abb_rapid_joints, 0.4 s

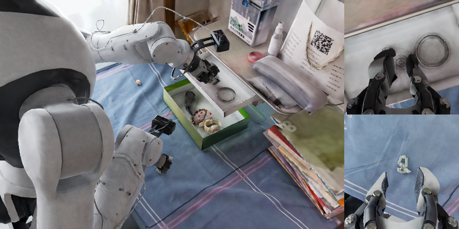R joints -106 -65 63 -129 -83 7 72, 243 -118 56, 36 21 -91, 49 -87 -1, 47. L joints 47 -88 -41 -96 77 35 -75, 501 -45 232, 67 -21 -71, -30 -95 0, 17. Camera -24 -572 920, 37 53 -77, 83 -56 1
T_ROB_R: MoveAbsJ [-106.3,-64.7,63.2,-129.4,-82.8,7.3,72.4], vmax, fine, tool0;
T_ROB_R: g_MoveTo 46.9;
T_ROB_L: MoveAbsJ [47.0,-87.7,-40.8,-95.9,77.5,34.6,-75.2], vmax, fine, tool0;
T_ROB_L: g_MoveTo 16.9;

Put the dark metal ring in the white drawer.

T_ROB_R: MoveAbsJ [-105.9,-63.9,62.9,-129.2,-82.2,7.8,72.4], vmax, fine, tool0;
T_ROB_R: g_MoveTo 47.1;
T_ROB_L: MoveAbsJ [45.4,-87.3,-39.9,-95.1,75.6,35.6,-75.4], vmax, fine, tool0;
T_ROB_L: g_MoveTo 31.2;
